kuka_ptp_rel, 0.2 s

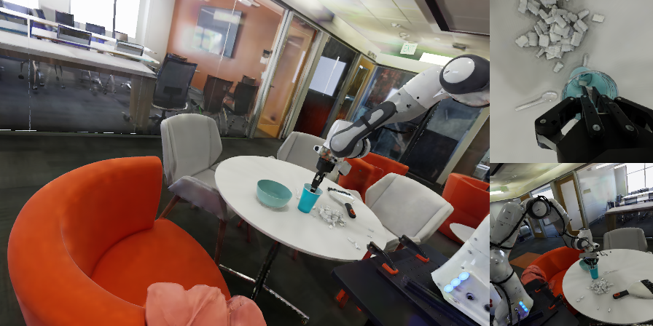R joints -11 41 7 -114 -10 154 -29, 591 -29 106, -1 0 -100, -51 86 1, 13. Camera -75 892 558, 75 -56 -37, -48 -83 30

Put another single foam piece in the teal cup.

PTP_REL {A1 0.41, A2 -0.01, A3 -0.41, A4 -0.02, A5 0.62, A6 0.07, A7 -0.43}
GRIP(0.0)
